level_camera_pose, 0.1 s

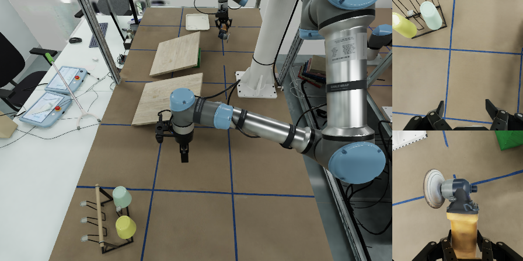R 222 897 1640, 11 98 -15, -95 15 27, 54. L -56 743 407, -2 100 -4, -6 4 100, 87. Camera 1000, -1 82 57, 100 1 0
R556724660511598485405515527054 L486686352498600496494504600087

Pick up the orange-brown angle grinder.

R554721655505599485404509527014 L487685356497600495487505599087
